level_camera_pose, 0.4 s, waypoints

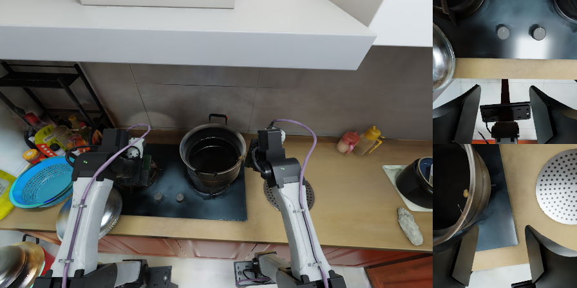R 162 567 394, 10 67 73, 96 14 -26, 61. L -271 589 330, 2 87 48, 100 0 -4, 61. Camera 873, 1 76 65, 100 -1 0
R540642348510567573596514474061 L432647332502587548600500496061

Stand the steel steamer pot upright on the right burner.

R541638347508562578596517477061 L432647332502587548600500496062
